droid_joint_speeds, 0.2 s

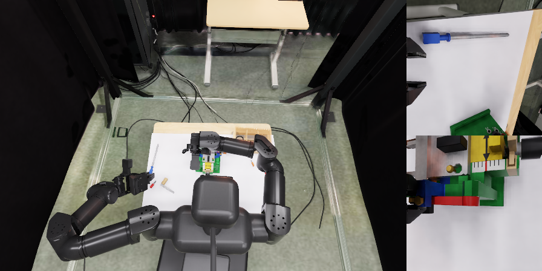R joints -78 -11 92 -87 27 -9 81, 444 77 128, 26 0 -97, 3 100 0, 9. L joints -74 111 -113 -127 92 19 -11, 298 342 78, 53 -51 -68, -25 -86 44, 30. Camera -88 36 1337, 46 1 -89, 3 -100 1

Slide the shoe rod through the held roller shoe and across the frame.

[0.00, 0.00, 0.00, 0.00, 0.00, 0.00, 0.00, 1.00, 0.02, 0.05, -0.11, -0.07, -0.14, -0.17, 0.13, 0.72]
